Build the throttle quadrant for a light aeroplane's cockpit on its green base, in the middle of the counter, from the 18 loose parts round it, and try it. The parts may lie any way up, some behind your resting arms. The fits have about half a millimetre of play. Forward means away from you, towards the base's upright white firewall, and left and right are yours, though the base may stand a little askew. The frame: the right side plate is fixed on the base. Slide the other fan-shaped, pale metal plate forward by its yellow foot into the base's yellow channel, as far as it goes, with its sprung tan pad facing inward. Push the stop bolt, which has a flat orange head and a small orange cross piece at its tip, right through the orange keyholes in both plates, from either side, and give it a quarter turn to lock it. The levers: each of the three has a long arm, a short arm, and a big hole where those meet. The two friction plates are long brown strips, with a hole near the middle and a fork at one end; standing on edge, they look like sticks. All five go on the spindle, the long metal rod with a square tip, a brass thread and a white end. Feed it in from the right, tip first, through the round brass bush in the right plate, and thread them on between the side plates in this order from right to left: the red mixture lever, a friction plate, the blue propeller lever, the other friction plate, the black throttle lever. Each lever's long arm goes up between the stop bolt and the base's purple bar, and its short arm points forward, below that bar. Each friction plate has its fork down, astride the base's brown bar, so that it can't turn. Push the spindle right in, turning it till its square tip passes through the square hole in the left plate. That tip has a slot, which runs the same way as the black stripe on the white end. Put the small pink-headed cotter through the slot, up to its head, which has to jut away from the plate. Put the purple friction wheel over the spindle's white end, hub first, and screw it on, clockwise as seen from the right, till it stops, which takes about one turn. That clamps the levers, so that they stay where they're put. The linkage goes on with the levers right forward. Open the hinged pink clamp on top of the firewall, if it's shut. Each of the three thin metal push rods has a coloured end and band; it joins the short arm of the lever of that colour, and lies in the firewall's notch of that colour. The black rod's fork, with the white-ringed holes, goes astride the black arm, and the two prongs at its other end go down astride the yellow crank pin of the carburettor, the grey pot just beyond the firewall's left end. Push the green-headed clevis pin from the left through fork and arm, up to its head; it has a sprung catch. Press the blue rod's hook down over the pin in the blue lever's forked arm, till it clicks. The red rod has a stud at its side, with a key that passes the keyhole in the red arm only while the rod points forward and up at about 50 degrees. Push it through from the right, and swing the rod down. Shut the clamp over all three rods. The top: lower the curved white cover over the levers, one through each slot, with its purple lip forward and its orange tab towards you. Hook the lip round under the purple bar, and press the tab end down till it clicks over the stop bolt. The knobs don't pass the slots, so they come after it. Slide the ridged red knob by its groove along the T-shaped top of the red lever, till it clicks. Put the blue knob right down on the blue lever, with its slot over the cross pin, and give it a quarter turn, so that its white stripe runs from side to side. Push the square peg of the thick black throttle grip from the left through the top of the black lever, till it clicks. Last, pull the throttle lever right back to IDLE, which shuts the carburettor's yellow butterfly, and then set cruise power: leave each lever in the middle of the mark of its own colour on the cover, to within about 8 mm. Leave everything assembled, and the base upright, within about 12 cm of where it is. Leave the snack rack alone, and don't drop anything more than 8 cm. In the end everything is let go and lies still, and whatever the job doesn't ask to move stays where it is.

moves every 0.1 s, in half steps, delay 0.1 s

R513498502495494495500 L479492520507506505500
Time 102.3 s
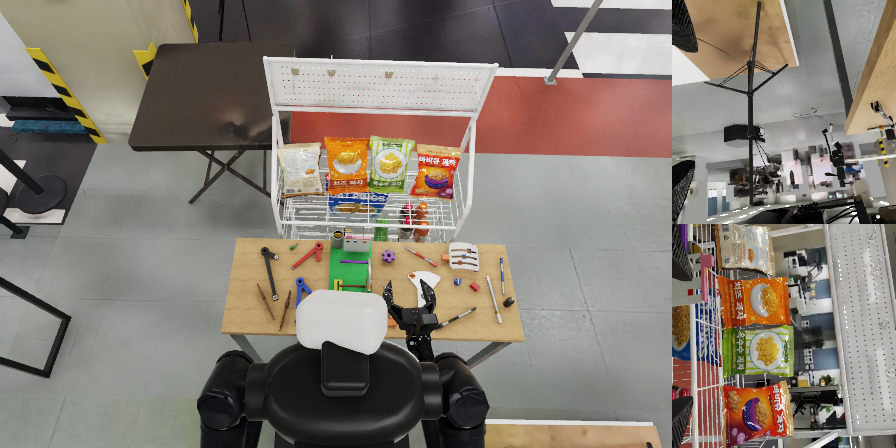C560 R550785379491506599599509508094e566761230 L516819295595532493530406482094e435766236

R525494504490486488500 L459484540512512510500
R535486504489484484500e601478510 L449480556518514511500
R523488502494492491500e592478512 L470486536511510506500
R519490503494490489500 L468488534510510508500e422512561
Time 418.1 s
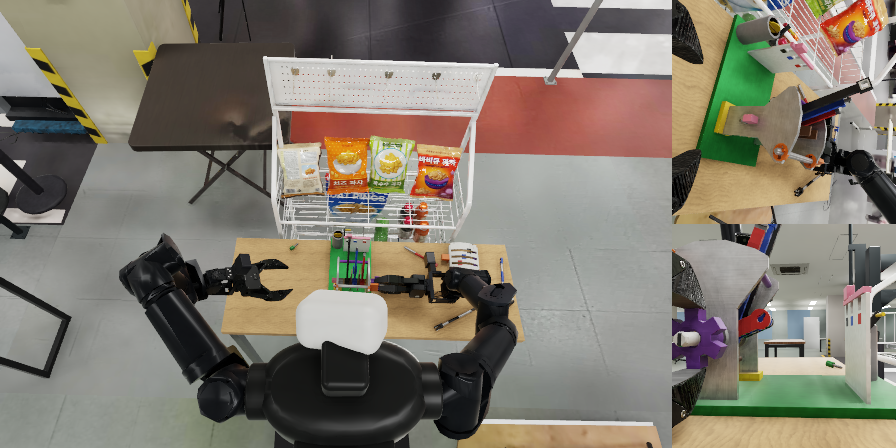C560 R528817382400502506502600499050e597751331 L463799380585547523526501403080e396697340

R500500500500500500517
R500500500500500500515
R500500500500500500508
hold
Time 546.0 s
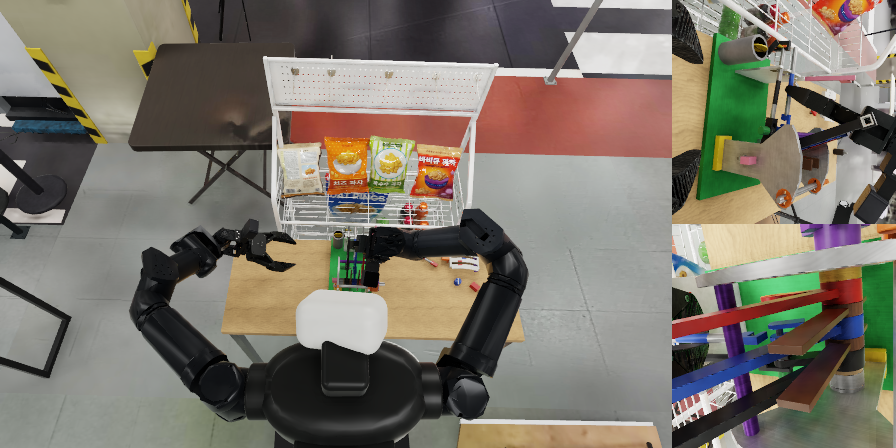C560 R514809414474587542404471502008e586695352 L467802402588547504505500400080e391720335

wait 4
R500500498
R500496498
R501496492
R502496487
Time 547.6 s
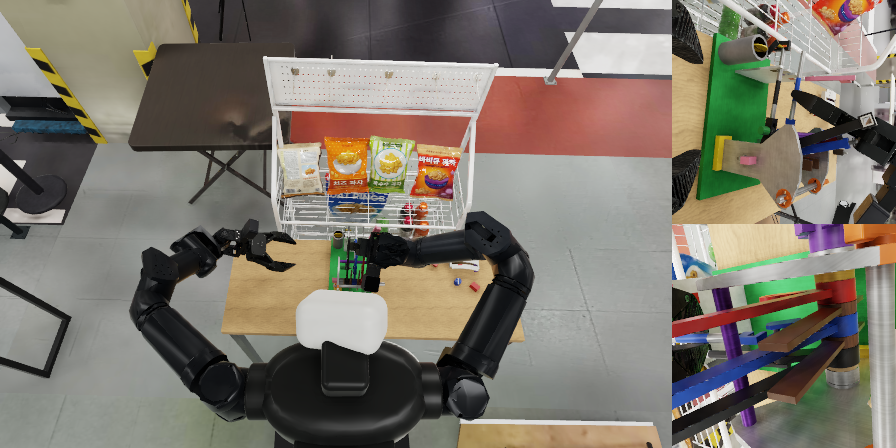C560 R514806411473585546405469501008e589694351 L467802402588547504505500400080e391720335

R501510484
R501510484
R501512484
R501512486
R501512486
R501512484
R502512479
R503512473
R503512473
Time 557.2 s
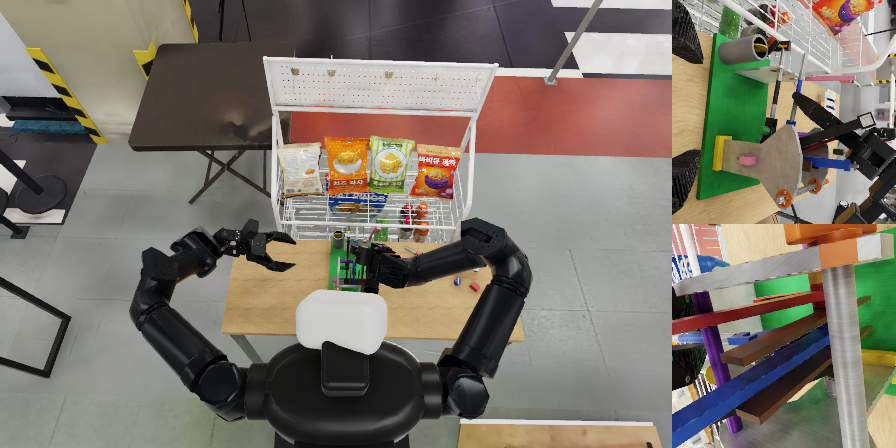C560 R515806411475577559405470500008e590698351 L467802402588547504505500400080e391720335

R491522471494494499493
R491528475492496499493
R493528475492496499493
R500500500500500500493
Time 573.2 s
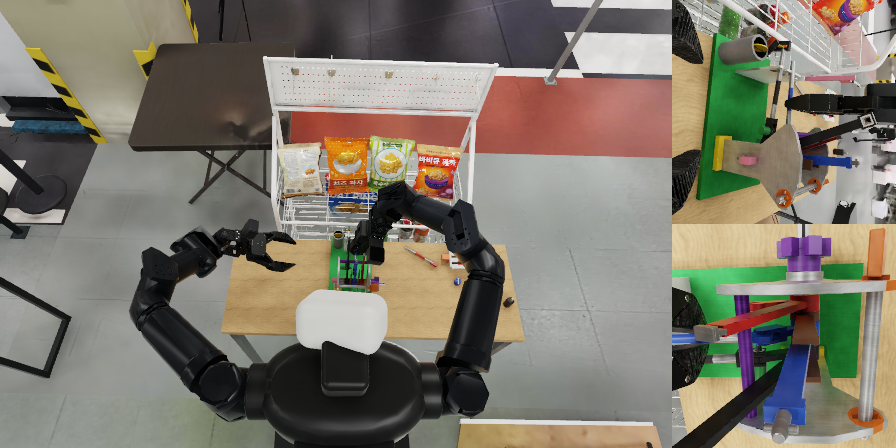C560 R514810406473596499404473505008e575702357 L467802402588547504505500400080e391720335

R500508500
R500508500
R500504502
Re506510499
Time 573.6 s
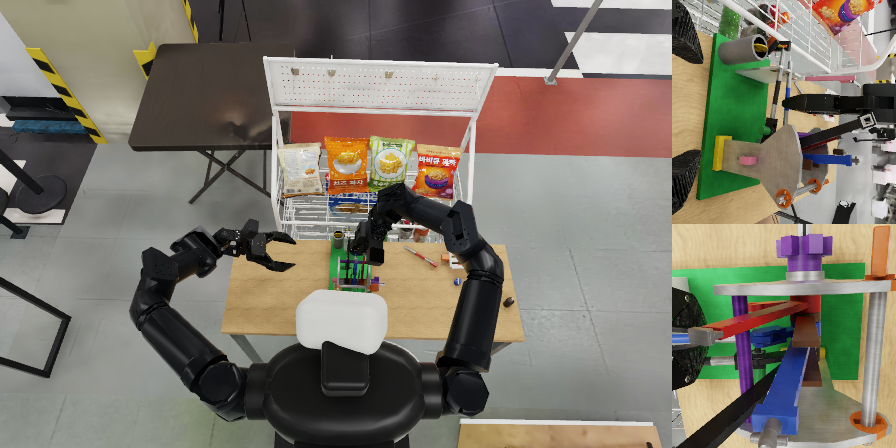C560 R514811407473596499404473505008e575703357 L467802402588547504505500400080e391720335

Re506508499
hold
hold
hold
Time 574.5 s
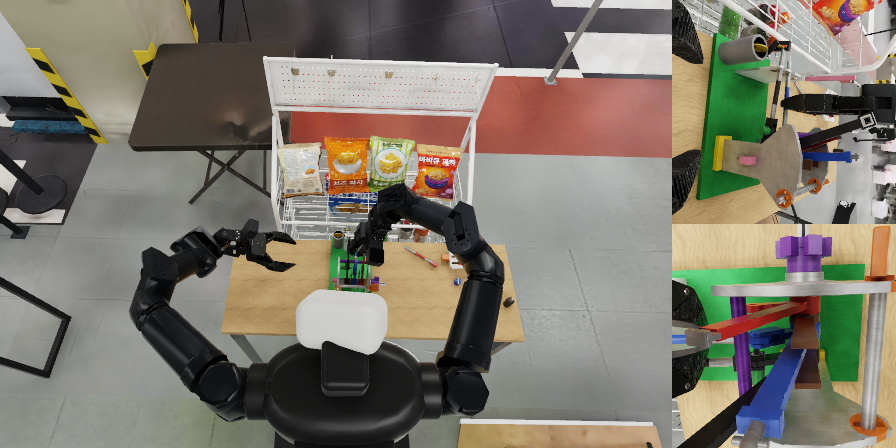C560 R514811406473596499404473505017e576704357 L467802402588547504505500400080e391720335

hold
hold
R506472499
R510446500
R517444505502506500500
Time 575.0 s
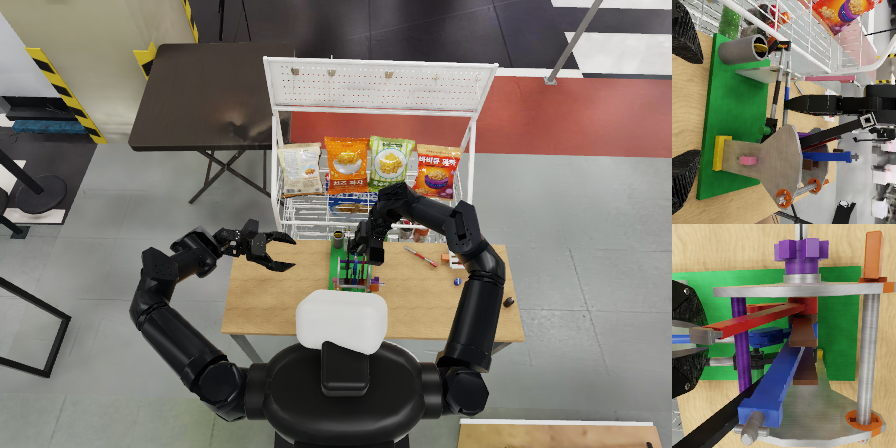C560 R515808406474596499404474505017e577702356 L467802402588547504505500400080e391720335

R521458502500514500500
R533484500498524498500
R541502501497532496500
R544514496495536495500
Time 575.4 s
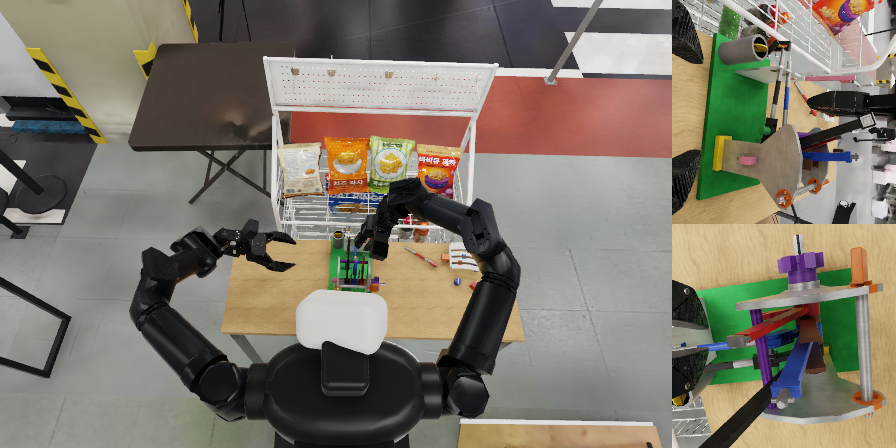C560 R521802407475597502405475519017e583697353 L467802402588547504505500400080e391720335

R542514496495536495500
R542514498497536494500
R542514498497536496500
R542512496495536497500
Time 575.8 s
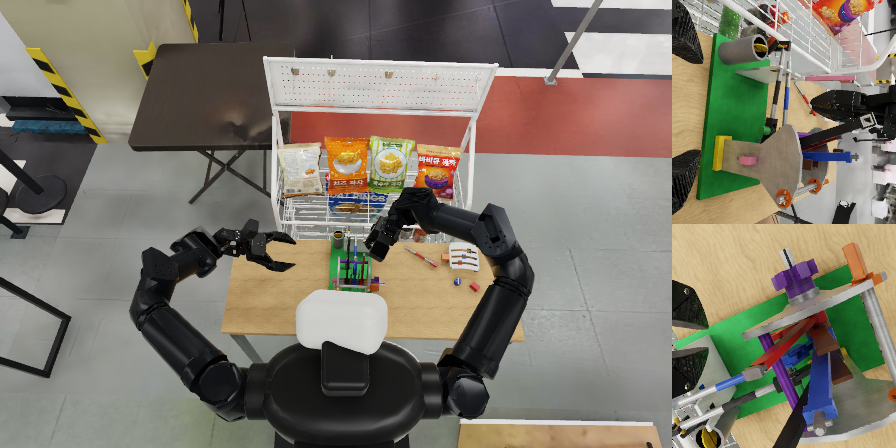C560 R530805407479598506413479545017e590696350 L467802402588547504505500400080e391720335

R544514498495536495500
R543512500495536495500
R542514498495538495500
R545514500497538494505
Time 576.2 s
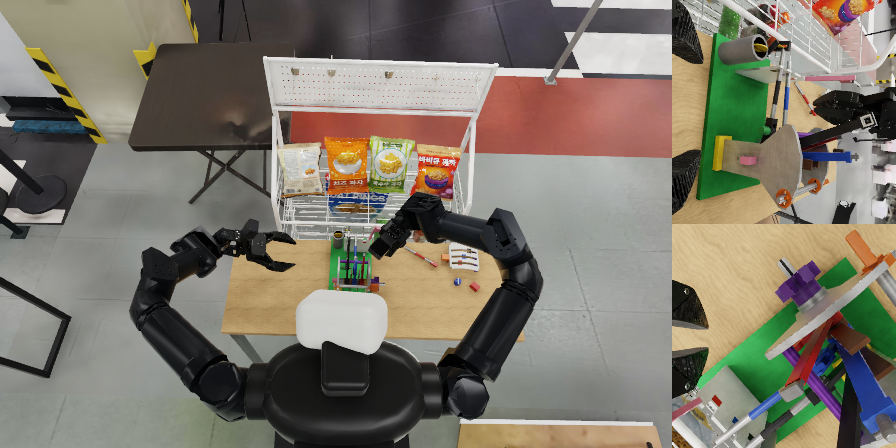C560 R538808407484598507429483568017e595696348 L467802402588547504505500400080e391720335

R544514498497536494505
R545512500497536496505
R543512500495536497500
R543514500495538495500
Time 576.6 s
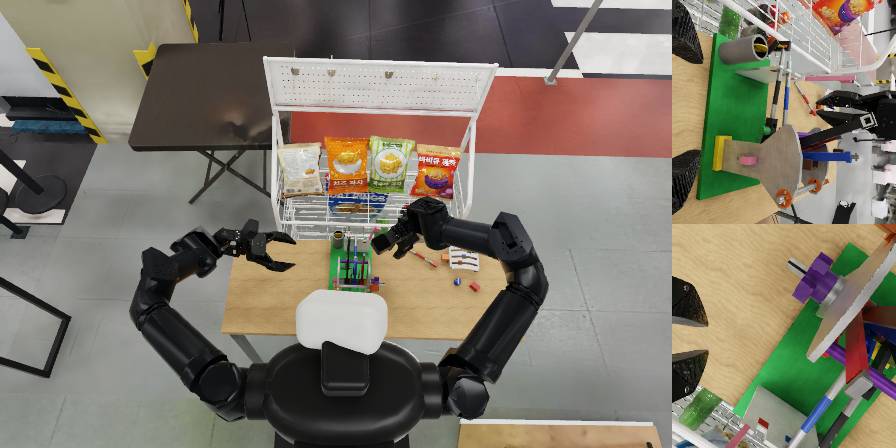C560 R549811407490599508453488587022e598697346 L467802402588547504505500400080e391720335

R541514501497538494500
R541512501497536496500
R541512501497536496500
R543512504497538496500
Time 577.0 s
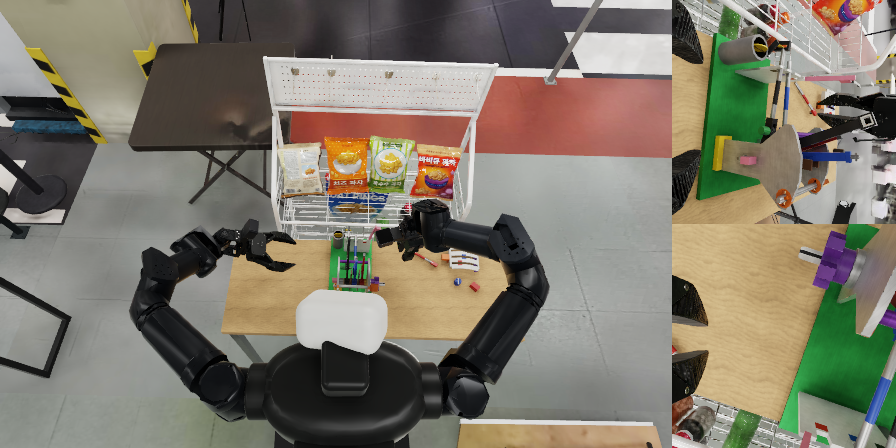C560 R556813407495600507475492596023e599698346 L467802402588547504505500400080e391720335

R543512504497538496500
R546514506497538494500
R544514506497538494500
R544512506497538494500
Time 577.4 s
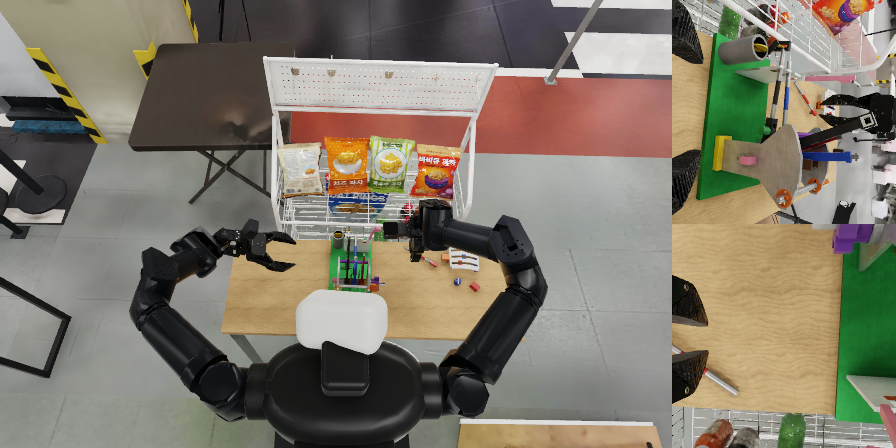C560 R566817407501600504506496600023e598702346 L467802402588547504505500400080e391720335

R543512504497538494500
R544512506497538496505
R543512504497536496505
R527506505499522496500
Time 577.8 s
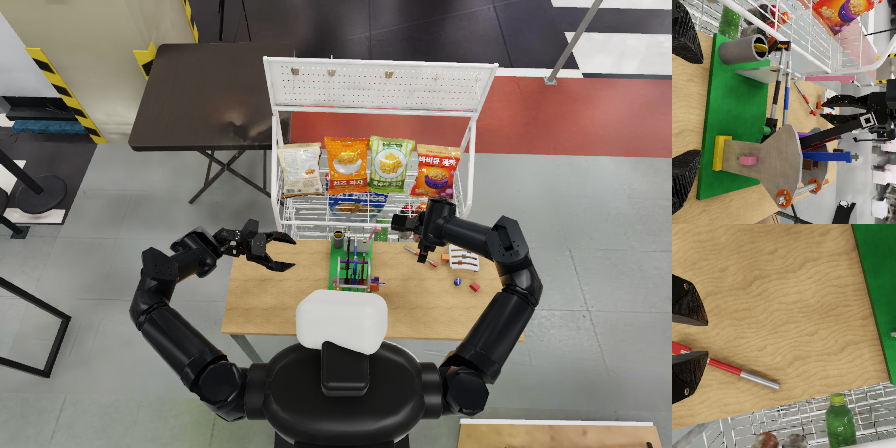C560 R576819407504600500533498594026e597705347 L467802402588547504505500400080e391720335

R521506504499518496500
R523506504497524496500
R529508505497524496500
R517504505502512498500
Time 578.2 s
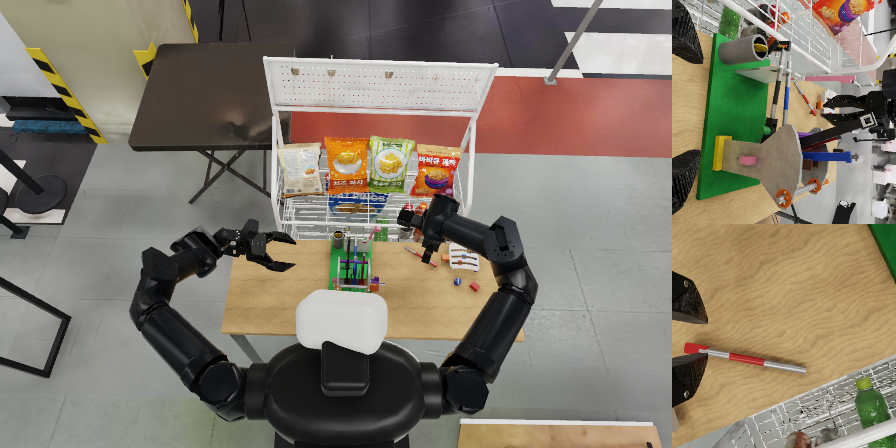C560 R579821407506600498545499589027e596707348 L467802402588547504505500400080e391720335

R515504503502510498500
R514504499498512500500
R517504503498514498500
R514502501500514498500
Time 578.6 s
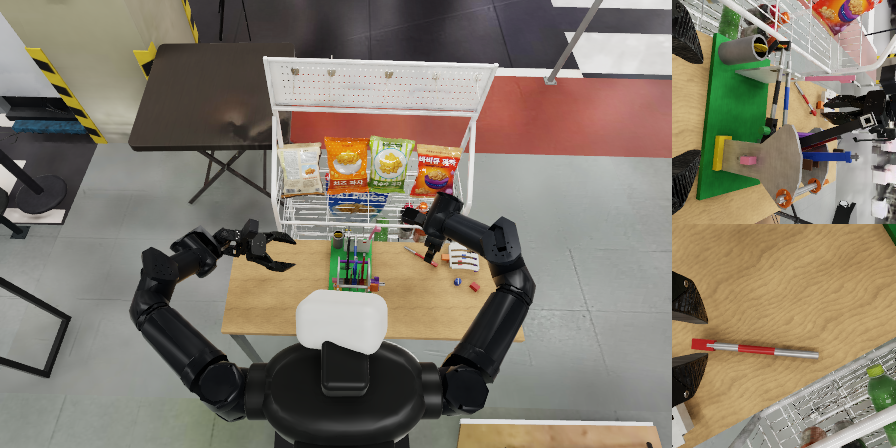C560 R582822408507600497553499585027e595709349 L467802402588547504505500400080e391720335

R513502502500512498500
R516504501500512498500
R511502502500508498500
R504500501
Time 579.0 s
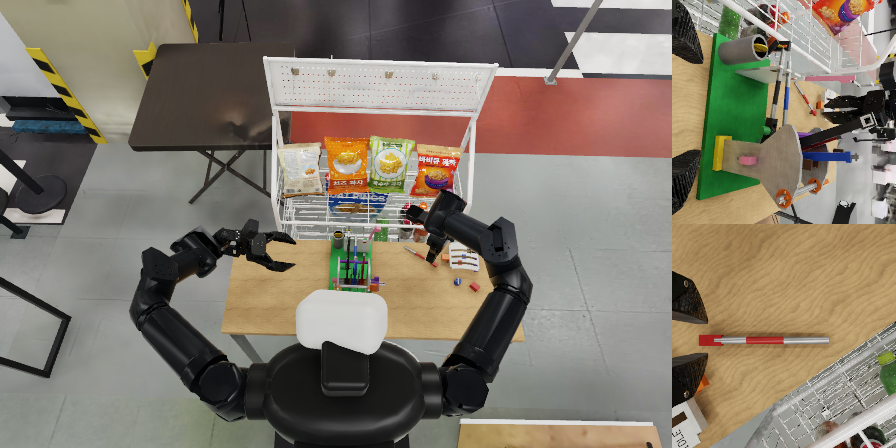C560 R585822408508600495560499580027e594710349 L467802402588547504505500400080e391720335

hold
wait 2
R502514500
R502526498
R504528497
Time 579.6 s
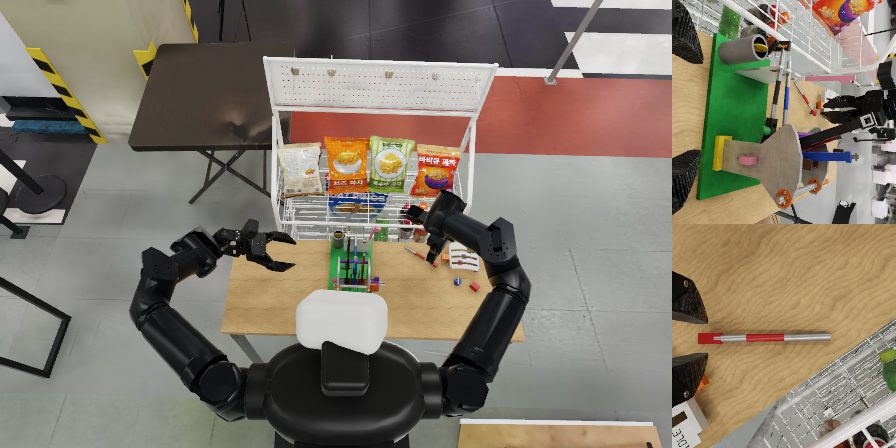C560 R585825407508600495560499580027e593712349 L467802402588547504505500400080e391720335

R502520500
R502516500
R500516500
R500514502
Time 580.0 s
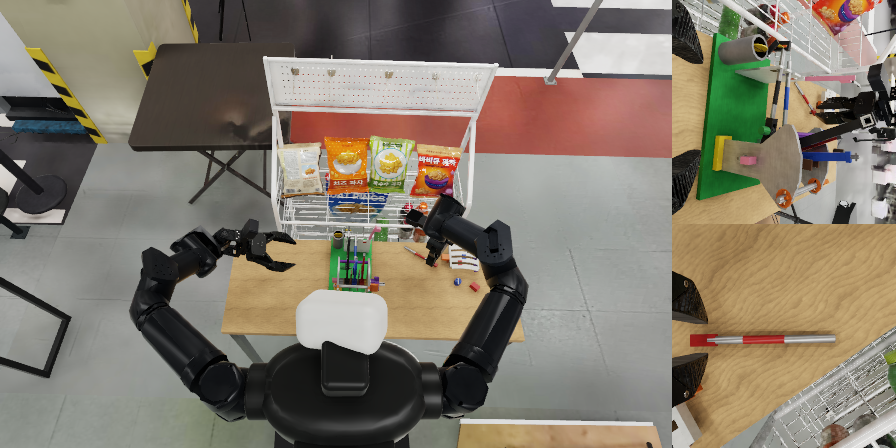C560 R586828407508600495561499580027e593714349 L467802402588547504505500400080e391720335

R500508502
R502508502
R502512502
R502510502
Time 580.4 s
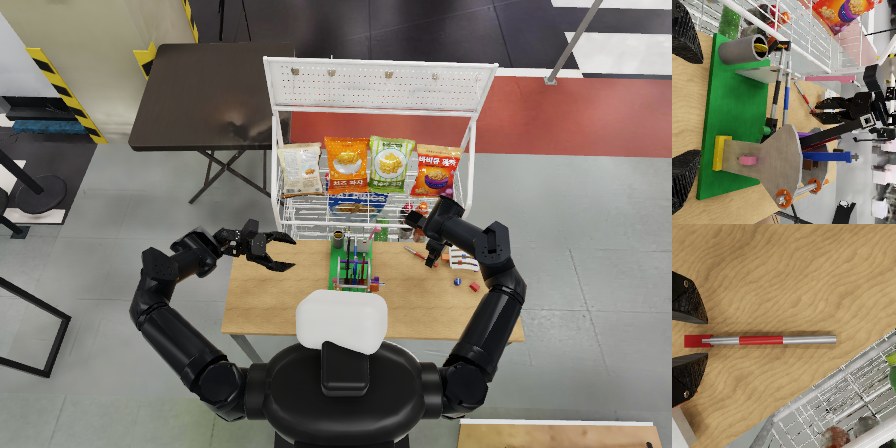C560 R586831407508600495561499580027e592715350 L467802402588547504505500400080e391720335

R500504502
hold
R500500502500498500473
R500500502500498500473
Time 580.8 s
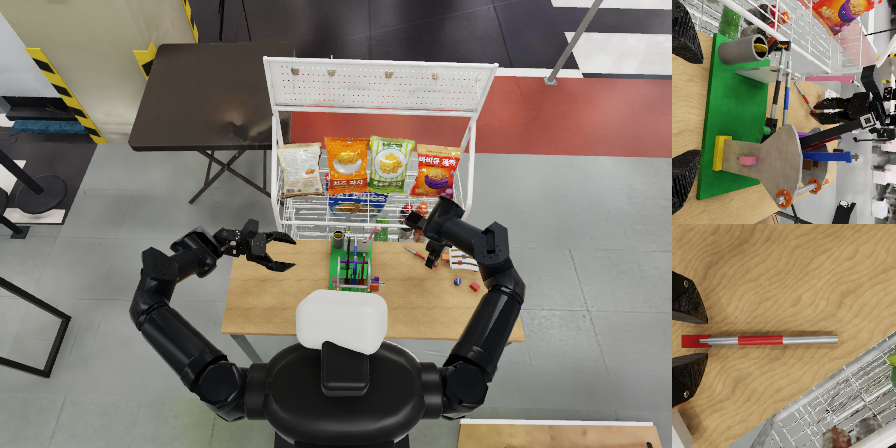C560 R586832407508600495560499580023e592716350 L467802402588547504505500400080e391720335

R500500502500500500481
R502498502500500500489
R502500500500500500489
R502500500500500500489
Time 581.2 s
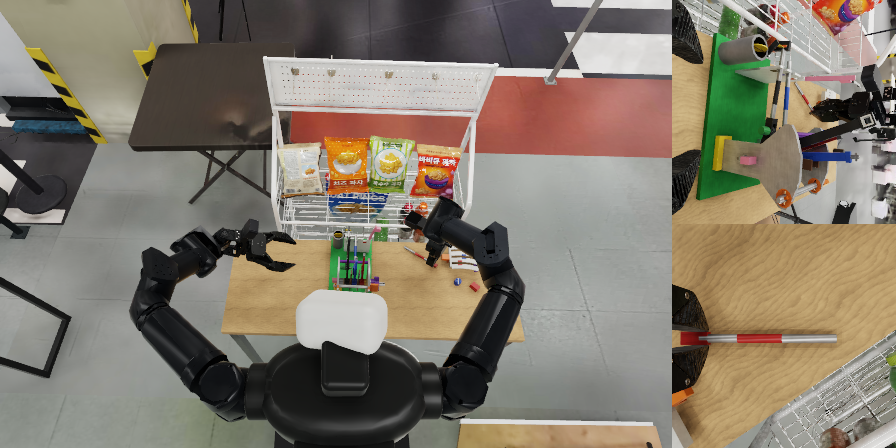C560 R586832407508600495560499580012e593715349 L467802402588547504505500400080e391720335

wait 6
R500468500
R498438500
R485432495501500508490
R474444480501500518490
R463456466501502528490
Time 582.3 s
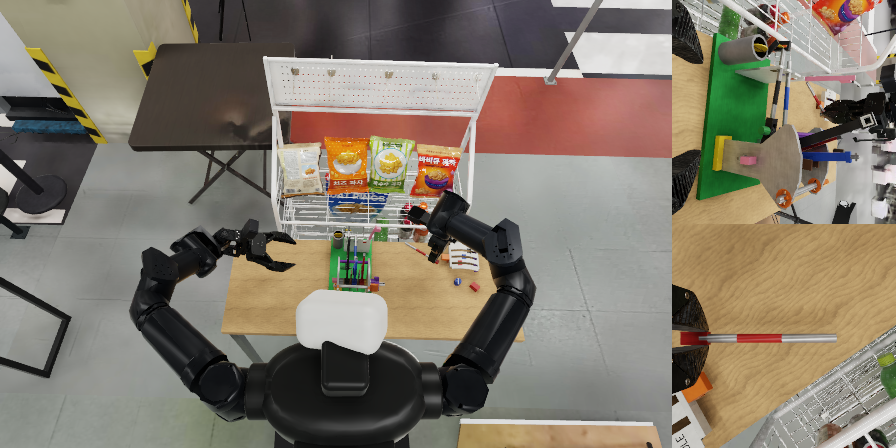C560 R585821405504600495561501580012e597710347 L467802402588547504505500400080e391720335

R450462462502502534490
R467480478502500520490
R465482478502500522490
R451476468502500532490
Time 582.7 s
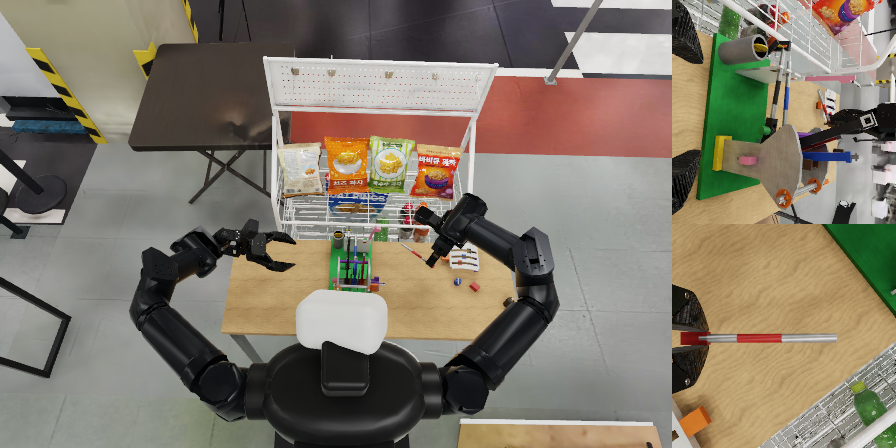C560 R578815399485599496560512579012e608706339 L467802402588547504505500400080e391720335

R457476463501502536490
R453478466501502538490
R460488469501502536490
R462494472501502536490
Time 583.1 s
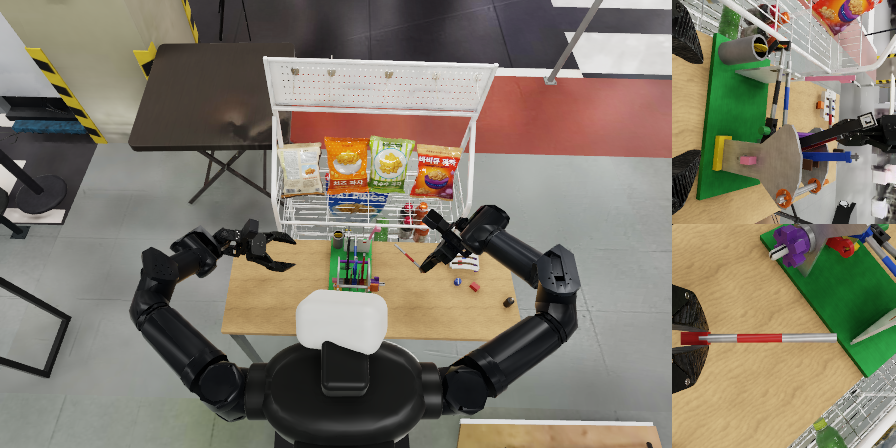C560 R569811392459591498556527578012e617707329 L467802402588547504505500400080e391720335

R463496478501502536490
R466500482501504536490
R468500492501504536490
R473502495501504536490
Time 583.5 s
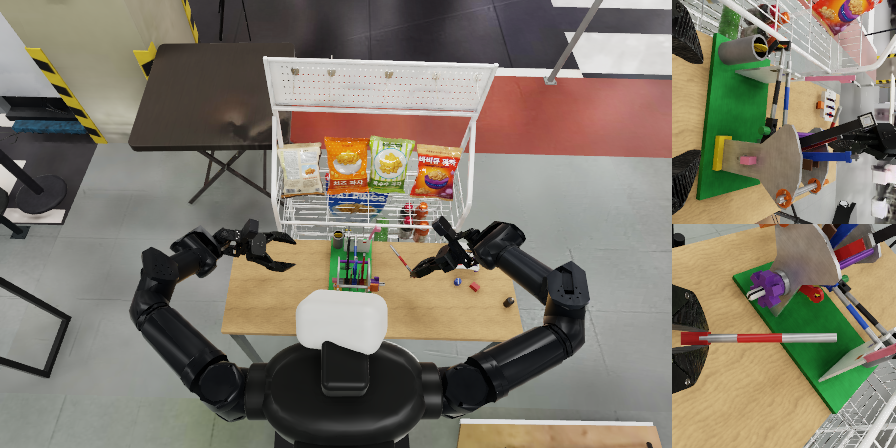C560 R560809388436577499548541578012e621712323 L467802402588547504505500400080e391720335

R474502505501504536490
R476504511500504535490
R473502517500504535490
R471502518500504535490
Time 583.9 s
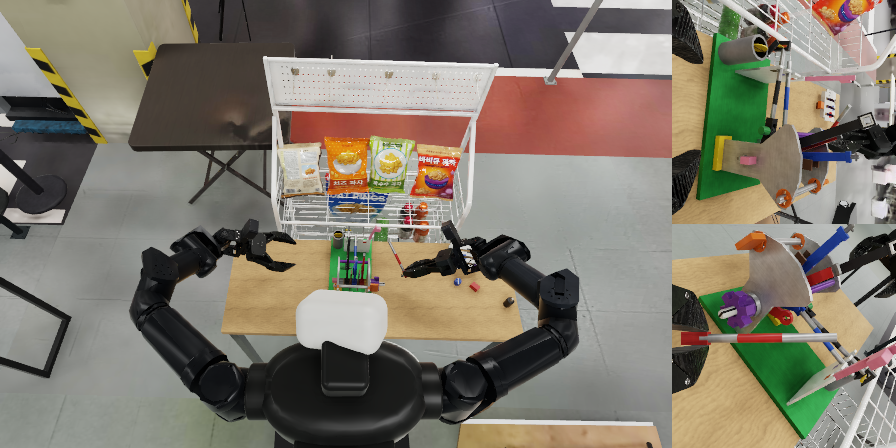C560 R553809389417556501536552577012e620719323 L467802402588547504505500400080e391720335

R469506518500504535490
R467506518500504535490
R465506519500504535490
R462504517502504534490
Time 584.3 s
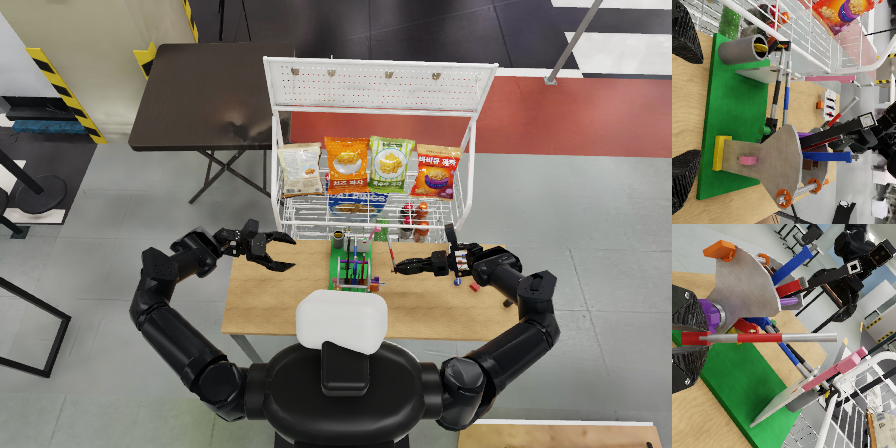C560 R546808392405531503522560577012e614730328 L467802402588547504505500400080e391720335

R460506515502504534490
R458506516500504535490
R459510512501502526490
R465510509501502516490
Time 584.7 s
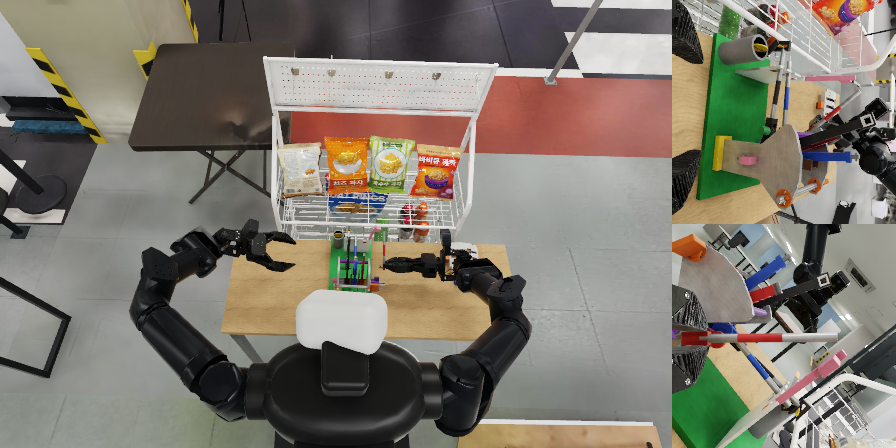C560 R536808395400506505507563577012e603744331 L467802402588547504505500400080e391720335

R473506507500504510490
R476504502
R479506498
R481502497
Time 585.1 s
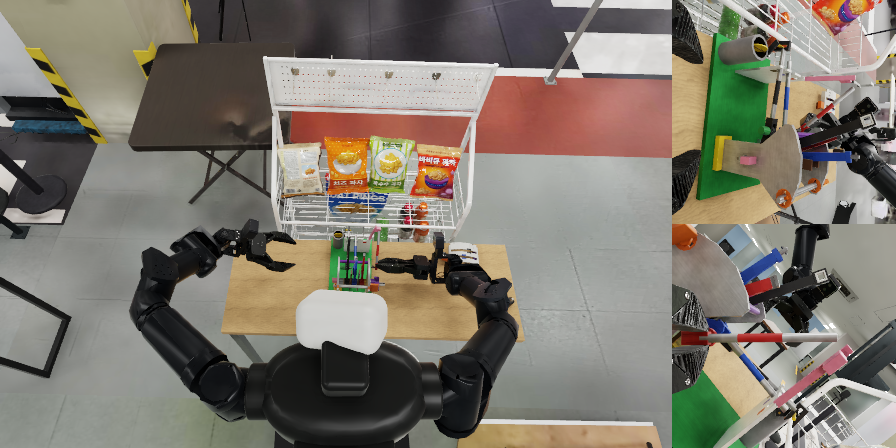C560 R531809396400500506505564577012e597749332 L467802402588547504505500400080e391720335

R481502497
R483502497
R483504497
R481504497
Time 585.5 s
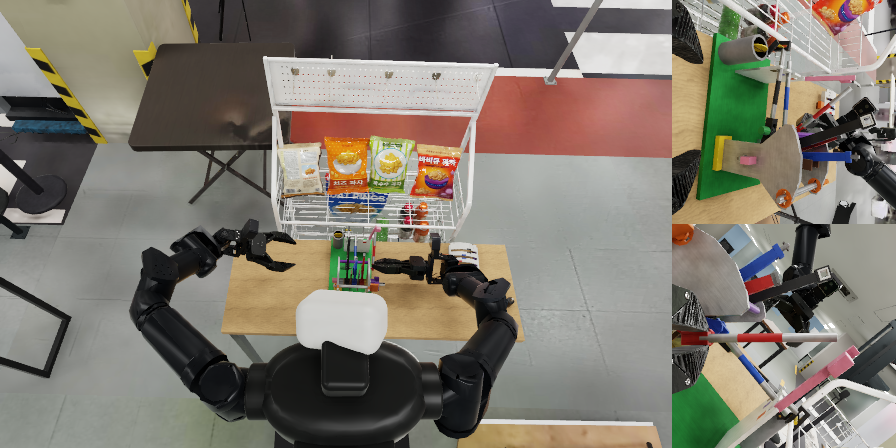C560 R528810395400499506505563577012e597749332 L467802402588547504505500400080e391720335

R486502499
R494500499
R498500500
hold
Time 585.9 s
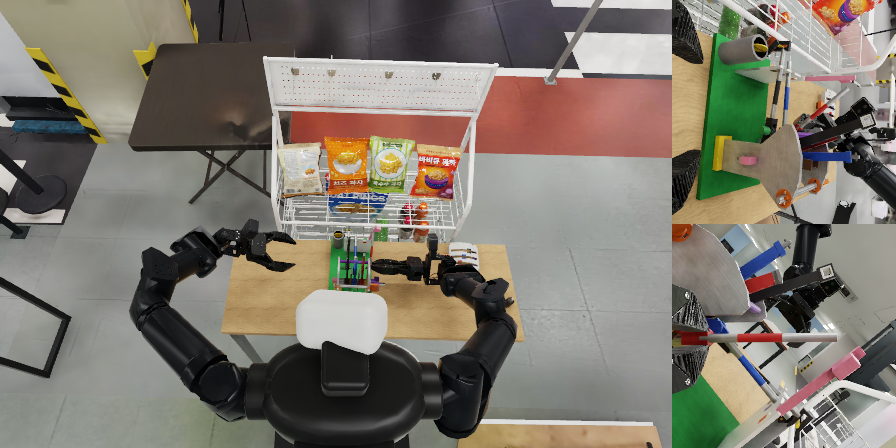C560 R526810395400499506504564577012e596750332 L467802402588547504505500400080e391720335

hold
R494502499
R489504498498500500490
R492502499
R496500499
hold
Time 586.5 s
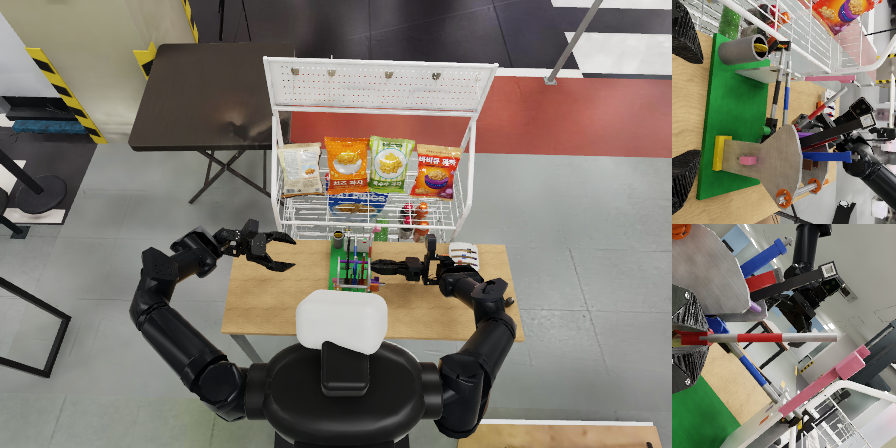C560 R525810395400499506504564577012e596750332 L467802402588547504505500400080e391720335

hold
R500498502
R501498504
R501498504
R501498504
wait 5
R500496500
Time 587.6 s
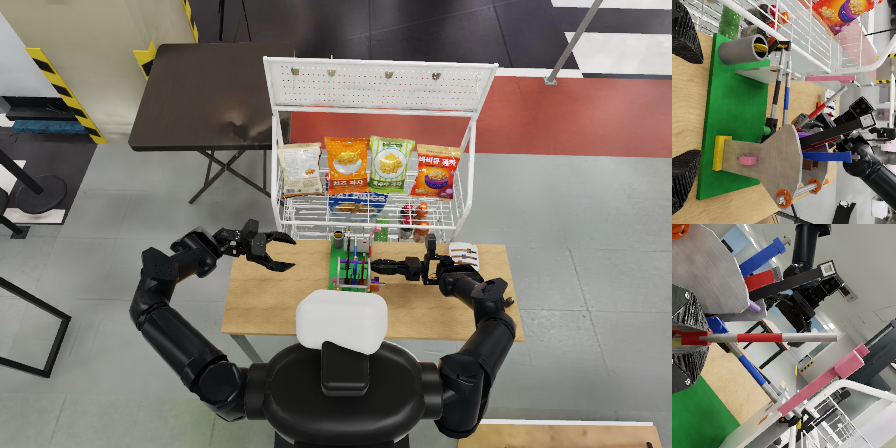C560 R525810395400499506504564577012e596750332 L467802402588547504505500400080e391720335

R500496500
hold
hold
hold
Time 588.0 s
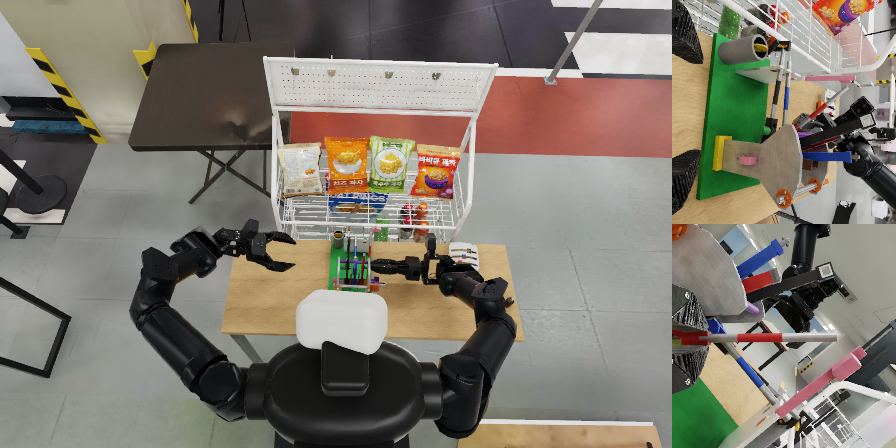C560 R525810395400499506504564577012e596750332 L467802402588547504505500400080e391720335

hold
R494500499
R488502500
R489500498
R486502501498502500490
R484502501
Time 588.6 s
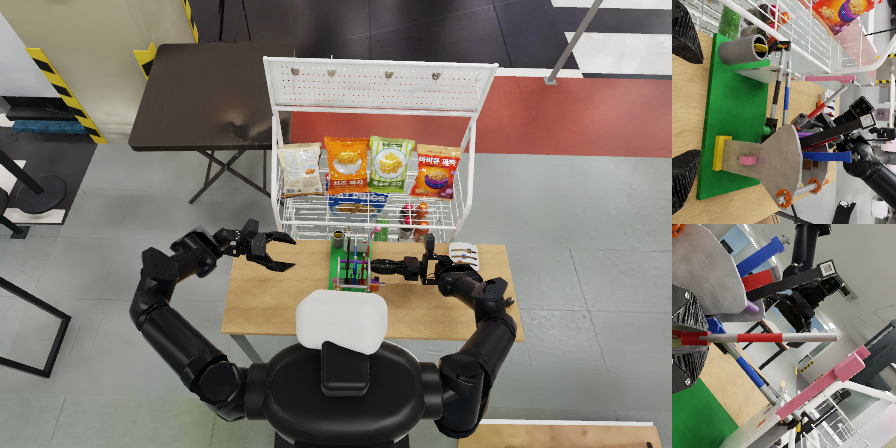C560 R523810395400499506504564576012e596750332 L467802402588547504505500400080e391720335

R490500500
R494500501
hold
hold
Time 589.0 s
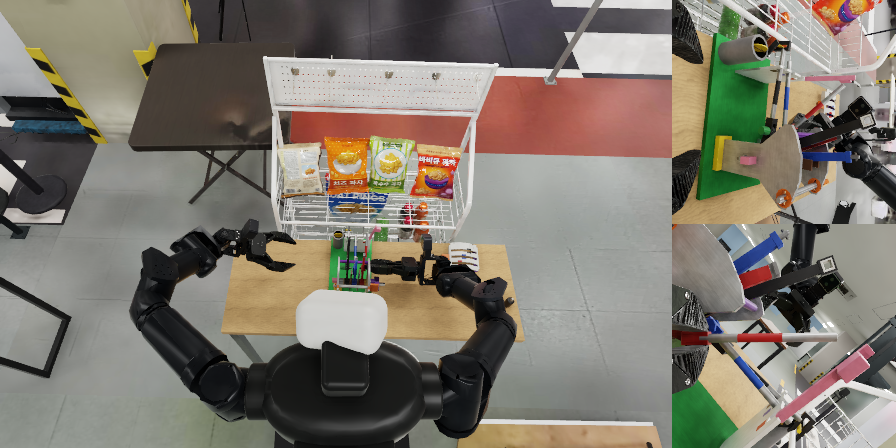C560 R521810395400499507505565576012e596749332 L467802402588547504505500400080e391720335

hold
R498500500486500501490
R498500502474500501490
R500500502470500502490
R500500502470500502490
R499500504470500502490
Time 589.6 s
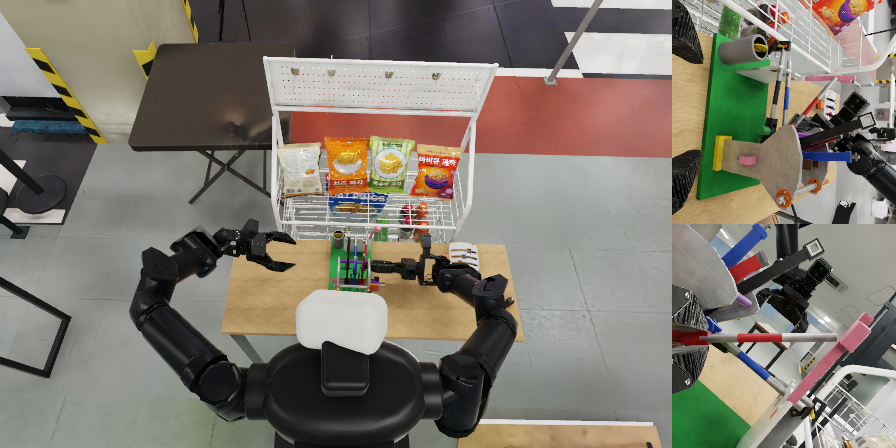C560 R521810396400500507504578562012e596748334 L467802402588547504505500400080e391720335

R499500504470500502490
R501502504470500502490
R500502502470500502490
R500502502470500502490
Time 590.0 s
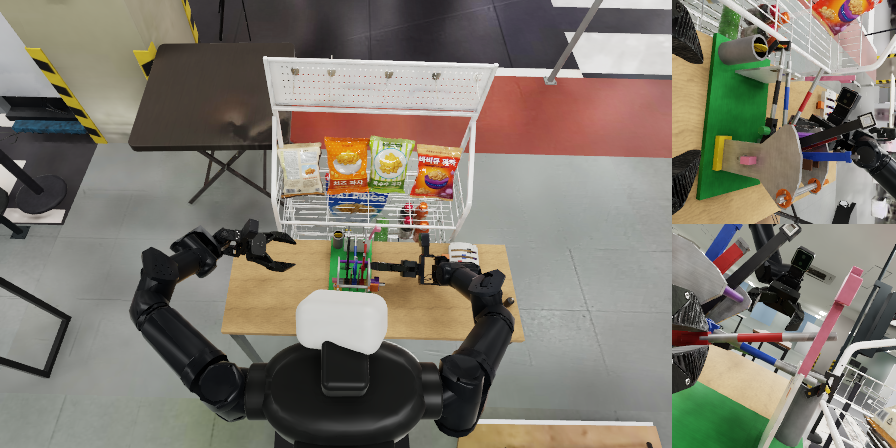C560 R521811396400500508503590543012e594747336 L467802402588547504505500400080e391720335

R500502502470500502490
R500500502484500501490
hold
hold
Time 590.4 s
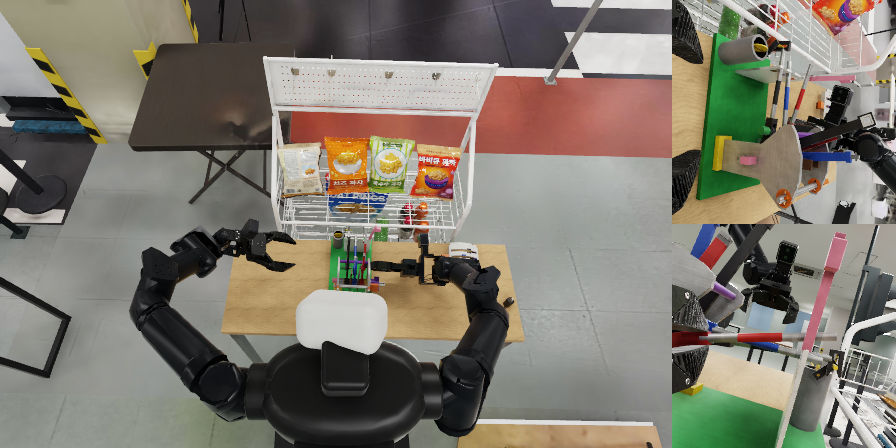C560 R521811396400501508503596528012e590747338 L467802402588547504505500400080e391720335

hold
R500500502488500502490
R498500500474500503490
R498500502476500500490
R500500502480500502490
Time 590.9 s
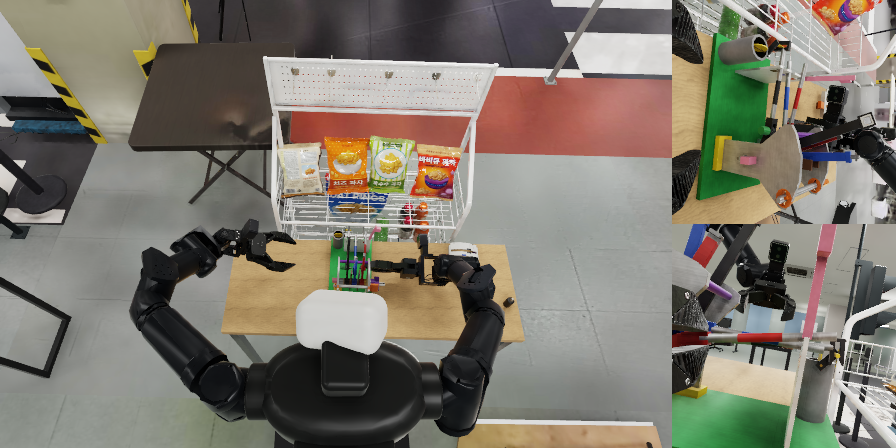C560 R521811396400501508502599515012e587748340 L467802402588547504505500400080e391720335

R500500500490500502490
R498498500
hold
hold
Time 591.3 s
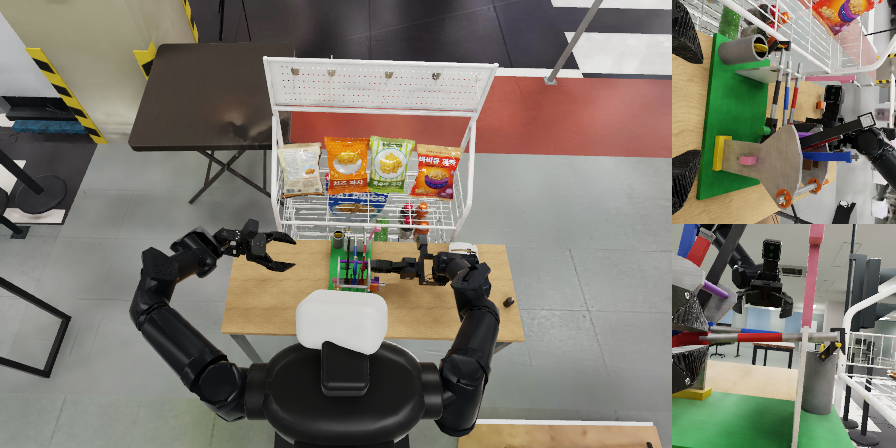C560 R521812397400501507502599510012e585748341 L467802402588547504505500400080e391720335

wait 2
R500498500500500500514
R500498500500500500510
R500500500500500500508
hold
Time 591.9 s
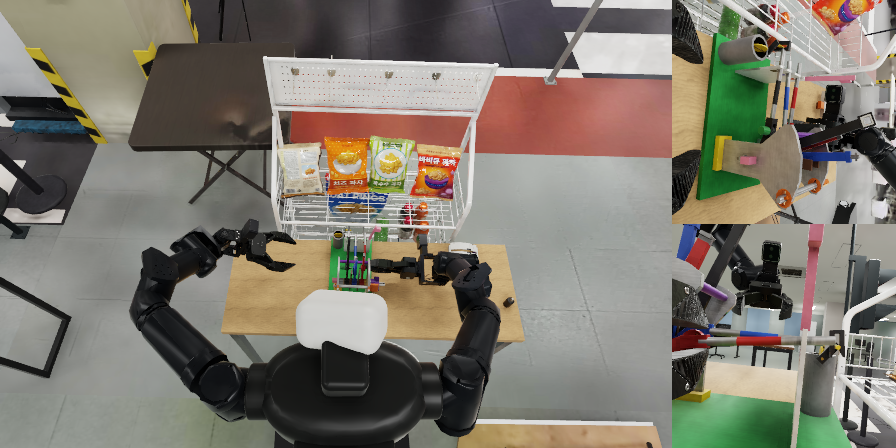C560 R521811397400500508501599510020e585748341 L467802402588547504505500400080e391720335

hold
hold
hold
R526502497
R552502494
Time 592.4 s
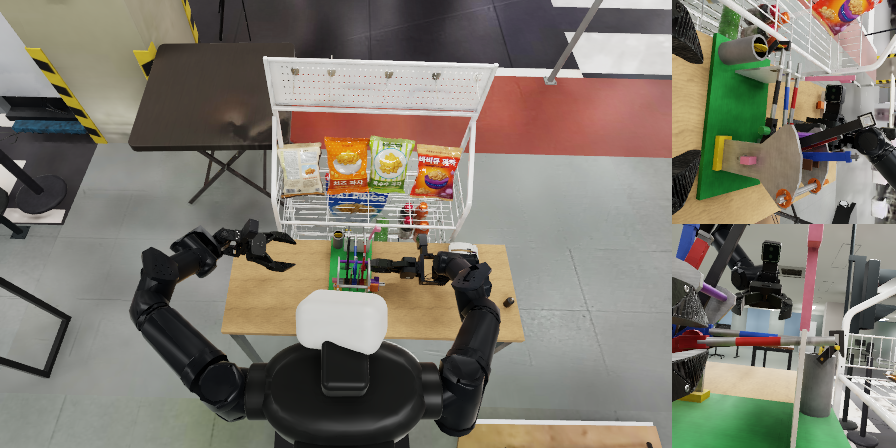C560 R522811397400500507501599511020e585748341 L467802402588547504505500400080e391720335

R562498497504500497500
R560490497509498496500
R551468499521496494500
R540452499529496493500
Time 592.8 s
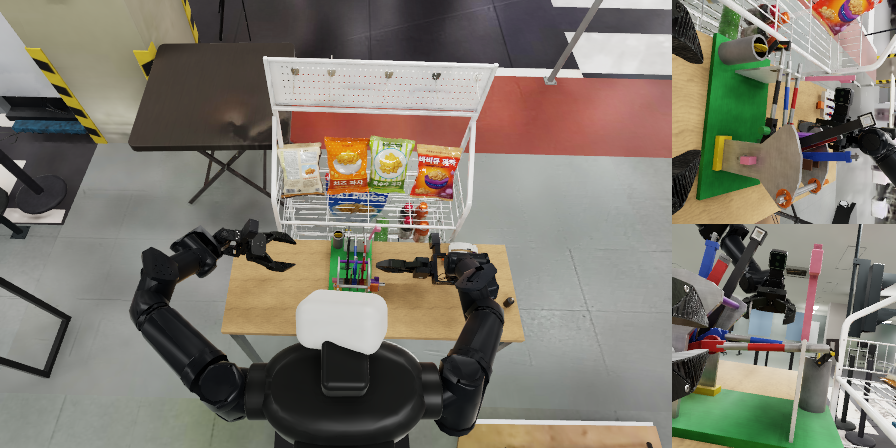C560 R533809396400502506503599516020e589746339 L467802402588547504505500400080e391720335

R528434507531494494500
R512430512531490494500
R505424528534490496500
R503422536536490495500
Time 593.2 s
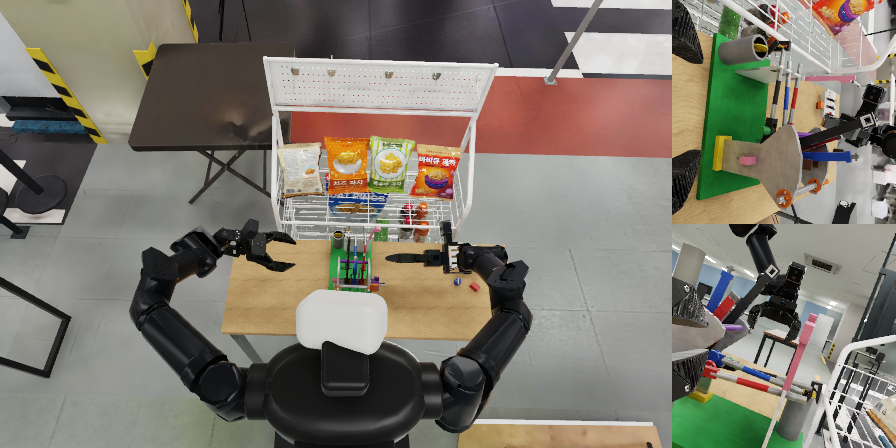C560 R539795399400507502507591541020e603734337 L467802402588547504505500400080e391720335

R501424538535492493500
R501426540535492493500
R501438536535492493500
R500448535533492494500
